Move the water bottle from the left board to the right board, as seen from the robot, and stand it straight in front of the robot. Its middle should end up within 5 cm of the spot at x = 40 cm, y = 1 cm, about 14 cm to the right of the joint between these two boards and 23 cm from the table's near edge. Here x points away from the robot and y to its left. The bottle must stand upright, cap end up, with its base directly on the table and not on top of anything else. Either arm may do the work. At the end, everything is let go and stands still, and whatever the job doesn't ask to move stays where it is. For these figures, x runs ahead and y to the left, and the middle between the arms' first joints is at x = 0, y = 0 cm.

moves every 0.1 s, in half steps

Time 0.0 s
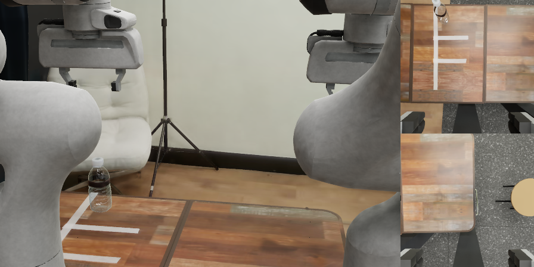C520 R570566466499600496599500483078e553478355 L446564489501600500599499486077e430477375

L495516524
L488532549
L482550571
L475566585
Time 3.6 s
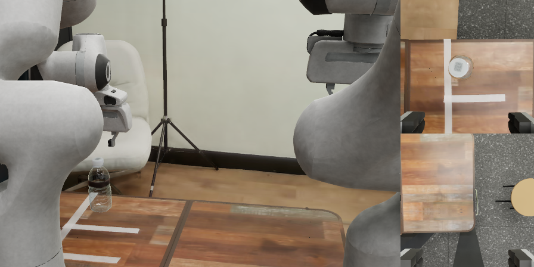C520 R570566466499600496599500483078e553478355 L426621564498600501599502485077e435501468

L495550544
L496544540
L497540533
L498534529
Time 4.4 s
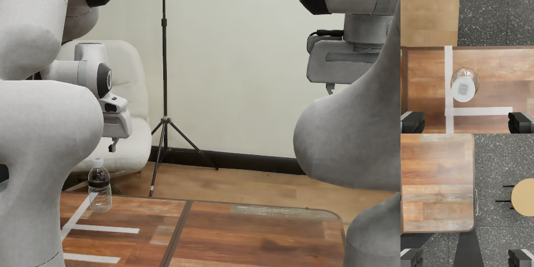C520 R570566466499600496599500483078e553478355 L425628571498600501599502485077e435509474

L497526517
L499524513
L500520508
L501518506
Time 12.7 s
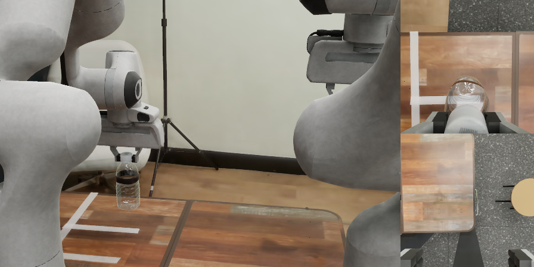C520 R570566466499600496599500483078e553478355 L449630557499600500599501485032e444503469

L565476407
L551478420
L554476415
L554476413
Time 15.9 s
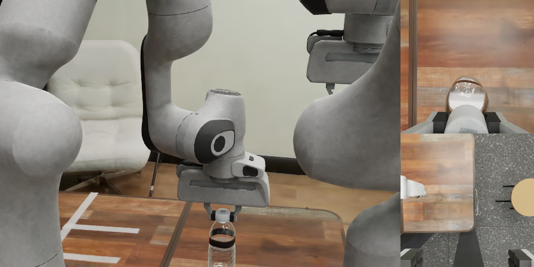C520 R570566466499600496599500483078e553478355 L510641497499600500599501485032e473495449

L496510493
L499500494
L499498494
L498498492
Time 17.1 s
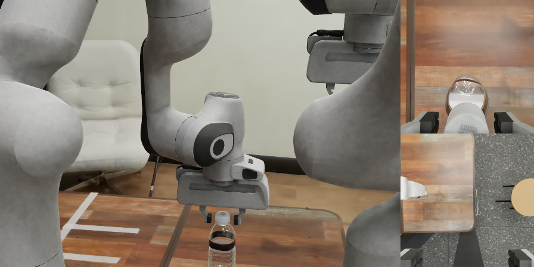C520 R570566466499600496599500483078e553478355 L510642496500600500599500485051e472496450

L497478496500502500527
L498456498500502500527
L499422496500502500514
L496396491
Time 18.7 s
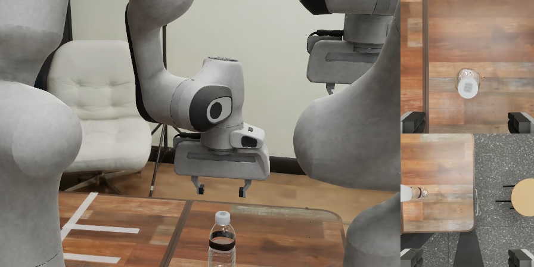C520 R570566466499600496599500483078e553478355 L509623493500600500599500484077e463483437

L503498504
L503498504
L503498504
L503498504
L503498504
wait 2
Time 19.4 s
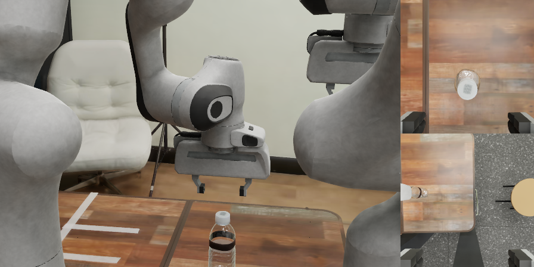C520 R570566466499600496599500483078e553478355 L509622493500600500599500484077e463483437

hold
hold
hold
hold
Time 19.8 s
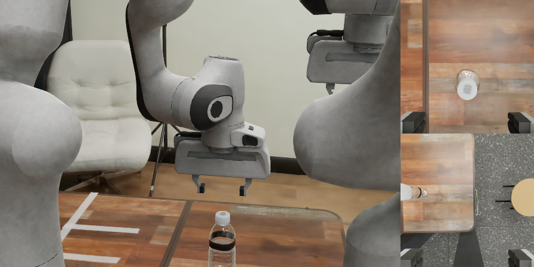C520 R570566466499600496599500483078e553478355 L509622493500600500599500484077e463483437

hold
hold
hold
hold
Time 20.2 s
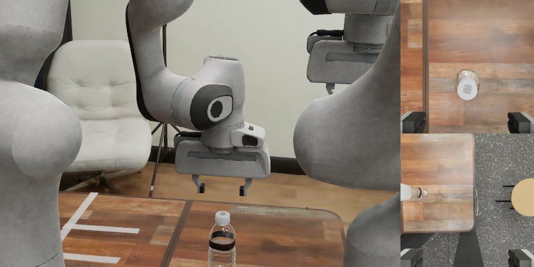C520 R570566466499600496599500483078e553478355 L509622493500600500599500484077e463483437

hold
hold
hold
hold
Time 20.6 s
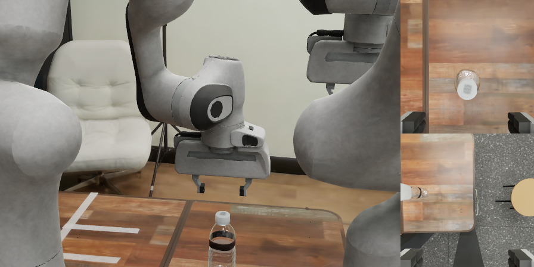C520 R570566466499600496599500483078e553478355 L509622493500600500599500484077e463483437

done
